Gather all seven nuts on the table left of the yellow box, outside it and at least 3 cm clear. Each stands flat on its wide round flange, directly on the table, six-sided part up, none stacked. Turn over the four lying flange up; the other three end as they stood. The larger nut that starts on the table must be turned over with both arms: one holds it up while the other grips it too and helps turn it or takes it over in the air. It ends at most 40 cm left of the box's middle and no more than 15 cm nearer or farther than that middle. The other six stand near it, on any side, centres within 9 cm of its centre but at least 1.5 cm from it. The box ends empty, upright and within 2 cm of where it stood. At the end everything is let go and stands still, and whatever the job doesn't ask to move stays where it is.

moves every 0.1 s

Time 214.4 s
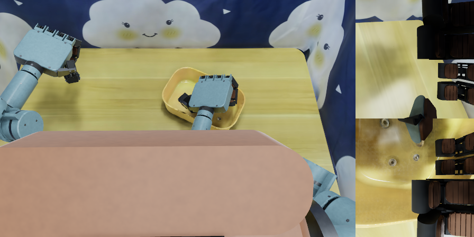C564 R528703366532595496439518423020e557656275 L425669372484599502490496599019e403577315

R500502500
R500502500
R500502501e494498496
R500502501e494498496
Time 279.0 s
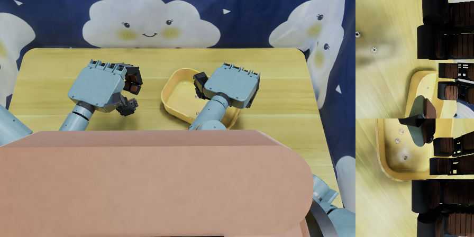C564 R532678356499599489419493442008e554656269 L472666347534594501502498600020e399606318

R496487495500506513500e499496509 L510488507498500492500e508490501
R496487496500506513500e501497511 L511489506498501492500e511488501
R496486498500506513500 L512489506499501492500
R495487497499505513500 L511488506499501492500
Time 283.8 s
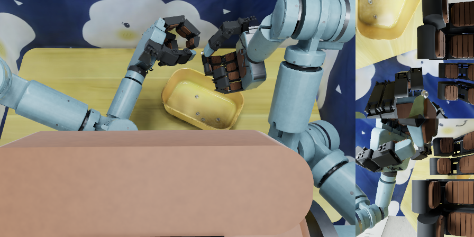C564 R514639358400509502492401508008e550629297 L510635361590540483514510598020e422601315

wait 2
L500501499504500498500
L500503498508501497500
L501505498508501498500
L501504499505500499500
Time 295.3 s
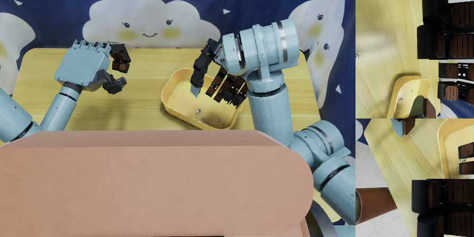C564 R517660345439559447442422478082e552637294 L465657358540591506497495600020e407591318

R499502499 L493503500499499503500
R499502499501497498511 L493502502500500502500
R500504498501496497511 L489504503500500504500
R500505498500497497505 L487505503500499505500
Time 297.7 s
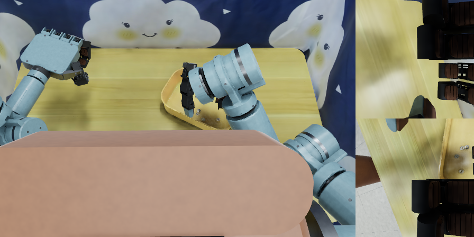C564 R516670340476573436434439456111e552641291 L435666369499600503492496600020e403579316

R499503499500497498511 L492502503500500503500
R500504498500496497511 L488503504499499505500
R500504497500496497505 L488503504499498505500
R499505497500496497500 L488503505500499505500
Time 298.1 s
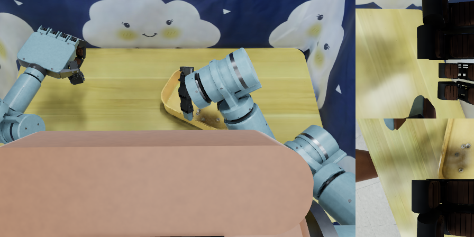C564 R516671340483574435434443452121e552641290 L430668370492600502491497600020e403578316

R499505498501496497500 L488503505500499506500
R500504498501496496500 L488503504500499506500
R500503498500497497500 L491502503500500504500
R499507496500494495523 L496501502
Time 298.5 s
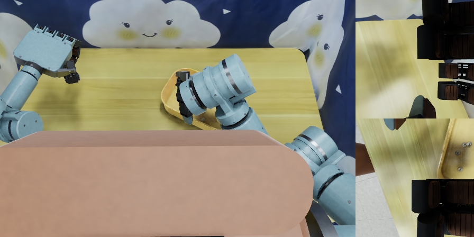C564 R516673339491575435434447447127e552642289 L425669372485599502490496599020e403577315

R499511494501490492523
R499509495501492494509
R499510496500494494500
R499511496501493493500
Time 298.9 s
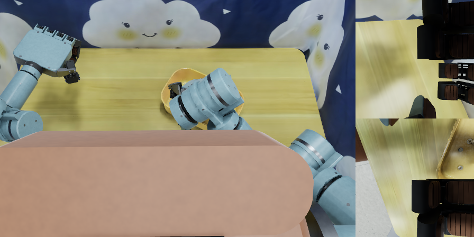C564 R516678337508576436435455439142e552644287 L425669372485599502490496599020e403577315

R499511495501492494500
R499508497500495496500
R500508499
R500509499500499499500
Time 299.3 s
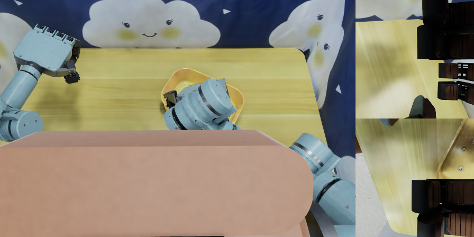C564 R515682335516576437437458434142e552646285 L425669372485599502490496599020e403577315

R500509499
R500508500
R500507500 Le506500499
R501506500 Le506500499
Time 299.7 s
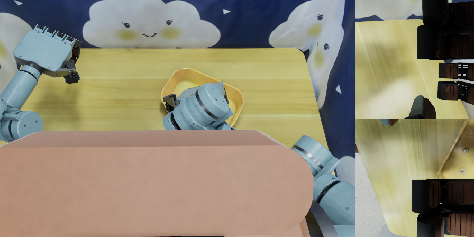C564 R515685335516576437438459434142e552647284 L425669372485599502490497599020e404577315

R501505499500499499500
R500505499
R500505500
R500504500
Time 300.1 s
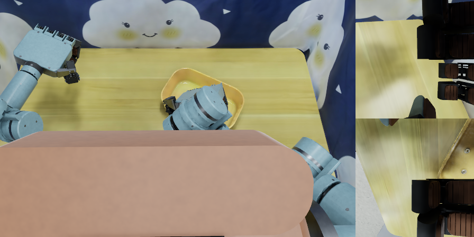C564 R515687335518576437438459433142e553648284 L425669372484599502490497599020e404577315

R500504500
R500504500e504500504
R500503500e504500504
R501502501
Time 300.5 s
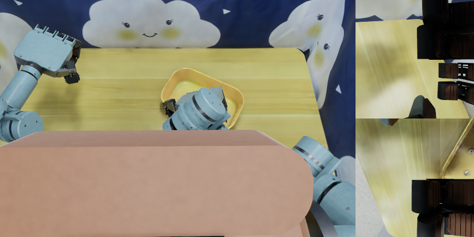C564 R515689335518575437438458433142e553648284 L425669372484599502491497599020e404577315

R500502500
R500502500
R500502500
R500502500500499500500
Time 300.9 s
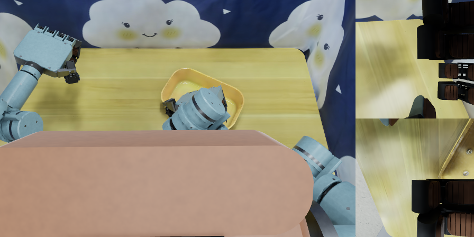C564 R515690335518576437438459433142e553648284 L425669372484599502491497599020e405577315

R500502500
R500503500
R500503499
R500502499
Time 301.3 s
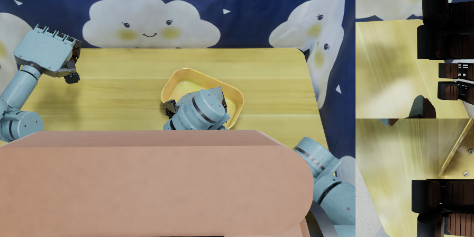C564 R515691335518576437438459433142e554649284 L425669372484599502491497599020e405577315

R500502500
R500502500
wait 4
R500501500
R500502500
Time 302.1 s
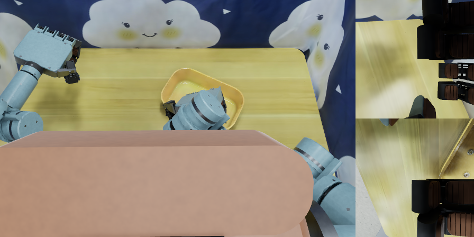C564 R515691335518576437438459433142e554649284 L425669372484599502491497599020e405577315

R499502499
R499502499
R499503500
R500503500
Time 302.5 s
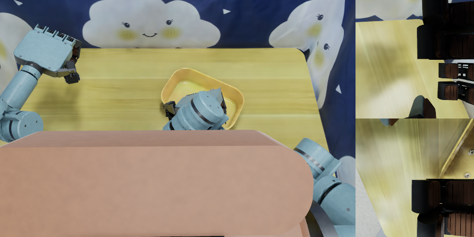C564 R515693335518576437438459433142e554649283 L425669372484599502491497599020e405577315

R500502499
R499502499
R500502500
hold
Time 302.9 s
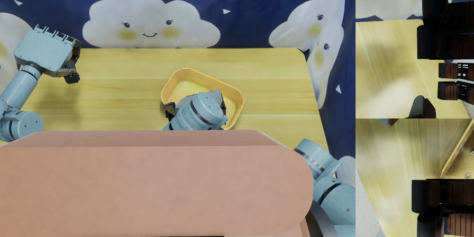C564 R515693335518576437438459433142e554649283 L425669372484599502491497599020e405577315

R500501500
R500502500
Re502498505
R500502500e502498505
R500500500
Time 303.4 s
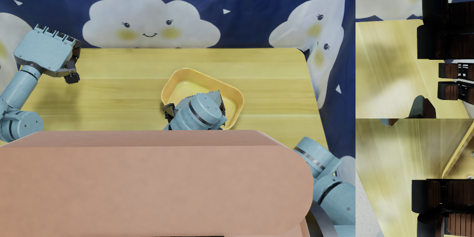C564 R515694334518576437439459433142e555649284 L425669372484599502491497599020e405577315

R500500500
hold
hold
R506500501
R512500502
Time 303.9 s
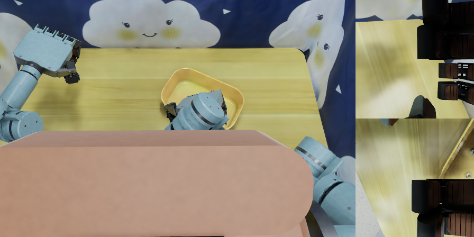C564 R516694335518576437438459433142e555650284 L425669372484599502491497599020e405577315

R508500502
R507501501
R510500501
R509500501
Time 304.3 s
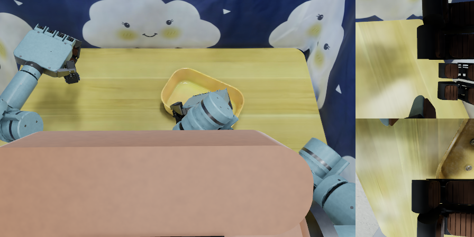C564 R520694335518576437438459433142e559652285 L425669372484599502491497599020e405577315

R508500501
R508500501
R507501502
R506501501
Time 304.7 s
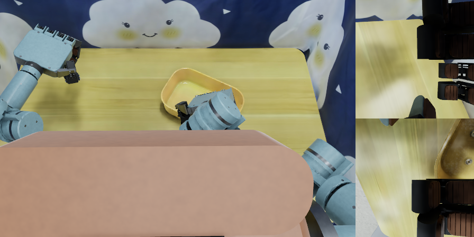C564 R523694336518576437438459433142e561653285 L425669372484599502491497599020e405577315

R506500501
R506500501
R505500501
R504500501
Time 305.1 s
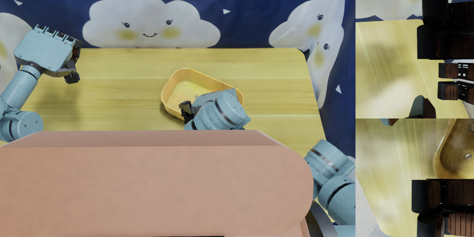C564 R525694336518576437438459433142e563654285 L425669372484599502491497599020e405577315

R504500500
R504500500
R503500501
R502500501
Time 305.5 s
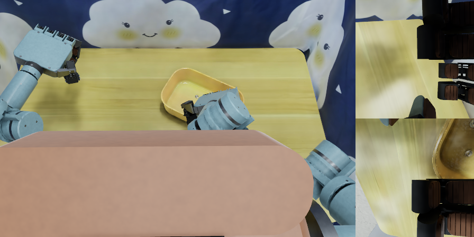C564 R527694336518576437438459433142e565654285 L425669372484599502491497599020e405577315

R502500500
R503500500
R503501501
R502501501
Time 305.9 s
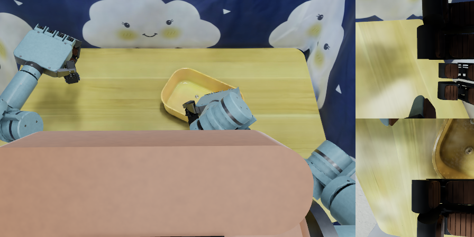C564 R528694337518576437438459433142e566655285 L425669372484599502490497599020e405577315

R502500500
R502500500
R502500501
R503500501
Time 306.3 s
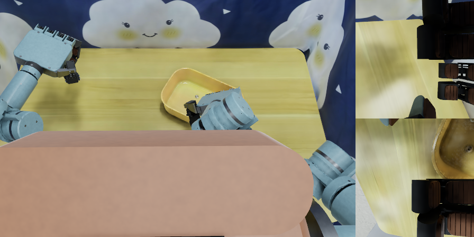C564 R529694337518576437438459433142e566655285 L425669372484599502490497599020e405577315

R502500500
R502500500
R502500500
hold
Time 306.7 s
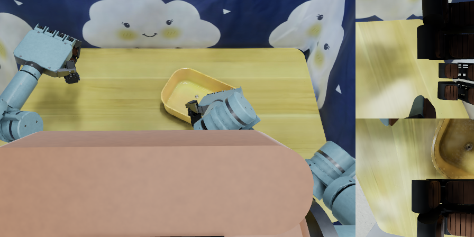C564 R530694337518576437438459433142e567655285 L425669372484599502490497599020e405577315

hold
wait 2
R500498500
R500495500
R495496501
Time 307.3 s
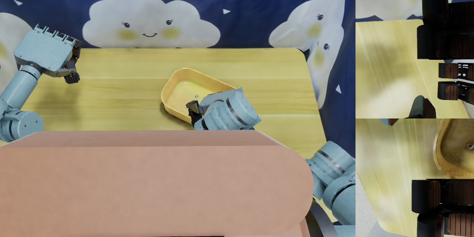C564 R530694336518575437438459433142e567655285 L425669372484599502490497599020e405577315

R491498501
R490498500
R491498500
R492499500
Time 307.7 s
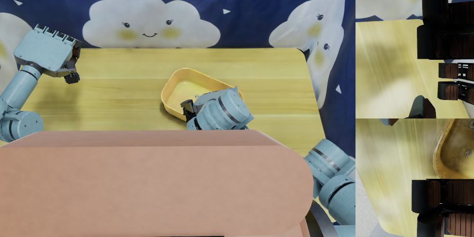C564 R526693336518575437438459433142e564654286 L425669372484599502490497599020e405577315

R492499500
R494499500
R495499500
R495500500
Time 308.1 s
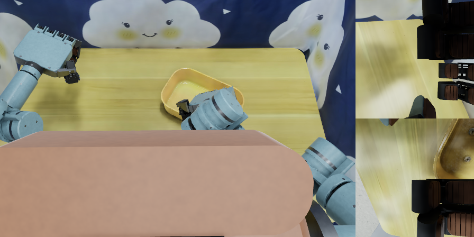C564 R524693336518575437438459433142e561652286 L425669372484599502490497599020e405577315

R495500500
R495500500
R496500500
R496500500
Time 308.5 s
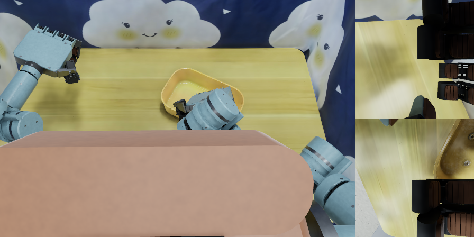C564 R522693336518575437438459433142e560652286 L425669372484599502490497599020e405577315

R496500500
R497499500
R498499500
R497500500
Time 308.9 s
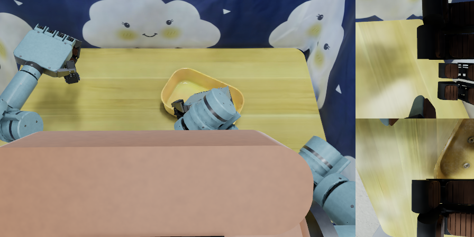C564 R521692336518575437438459433142e559651286 L425669372484599502490497599020e405577315

R497500500
R498500500
R498500500
R498500500
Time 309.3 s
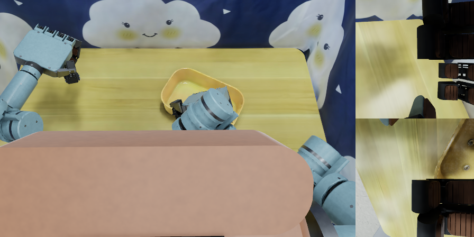C564 R520693336518575437438459433142e558651286 L425669372484599502490497599020e405577315

R498500500
R497500500
R497500500
R498500500
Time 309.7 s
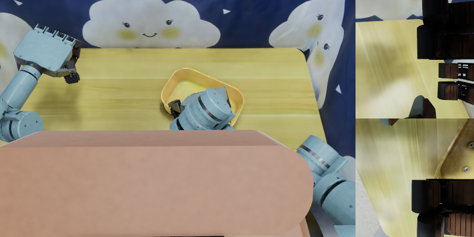C564 R518693336518575437438459433143e557650286 L425669372484599502490497599020e405577315

R498499500
hold
hold
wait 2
R499501500
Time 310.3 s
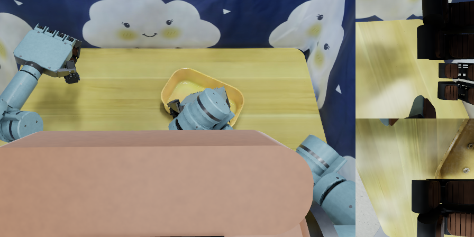C564 R518692336518575437438459433143e557650285 L425669372484599502490497599020e405577315

R498501500
R498501500
R498502500
R498502500
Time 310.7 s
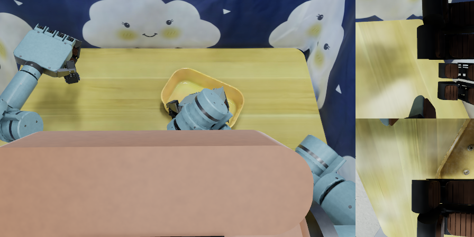C564 R517693336518575437438459433143e556649285 L425669372484599502490497599020e405577315

R498501500
R498501500
R498502499
R498502499
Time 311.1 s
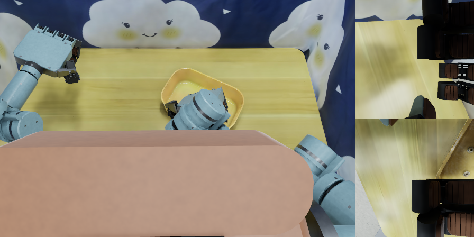C564 R516693336518575437438459433143e556649285 L425669372484599502490497599020e405577315

R498501500
R498501500
R499502500
R500502500
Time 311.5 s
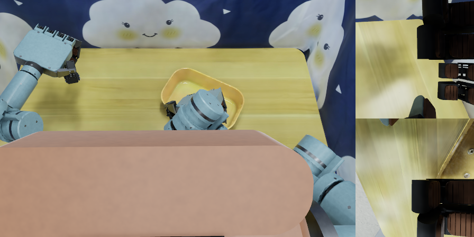C564 R516694336518575437438459433143e555649285 L425669372484599502490497599020e405577315

R500502500
hold
R500502500
R500502500
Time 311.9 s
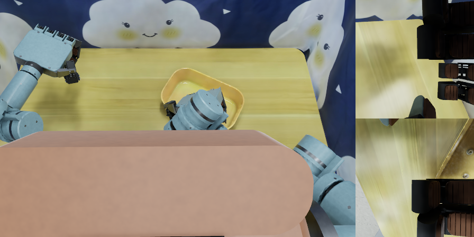C564 R516694336518576437438459433142e555649285 L425669372484599502490497599020e405577315

R500500500
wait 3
R506501500
R511501501
R507500501
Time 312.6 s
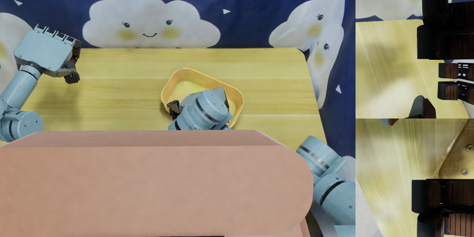C564 R518694337518576437438459433142e557650285 L425669372484599502490497599020e405577315

R506500501
R509500501
R509500500
R507500500
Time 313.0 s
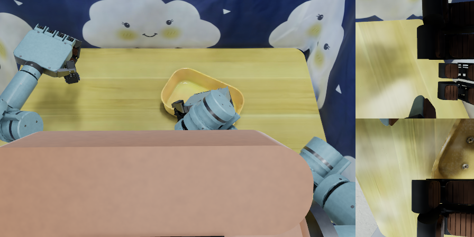C564 R521694337518576437438459433142e560652285 L425669372484599502490497599020e405577315

R507500501
R507500501
R506501500
R505501500
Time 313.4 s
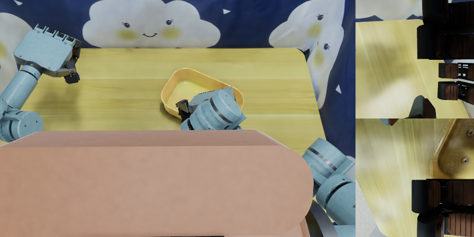C564 R524694337518576438438459433142e562653286 L425669372484599502490497599020e405577315

R505500501
R505500501
R504500500
R504500500
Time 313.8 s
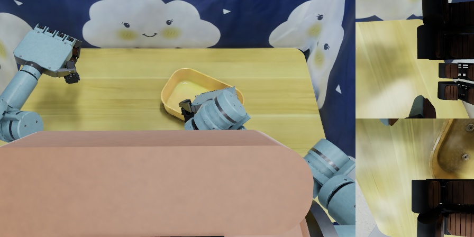C564 R526694338518576438438459433143e564654286 L425669372484599502490497599020e405577315

R503500500
R502500500
R503500500
R503500500
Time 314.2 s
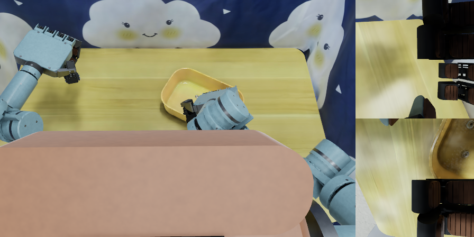C564 R527694338518576437438459433143e565654286 L425669372484599502490497599020e405577315

R502500500
R502500500
R503500500
R502500500
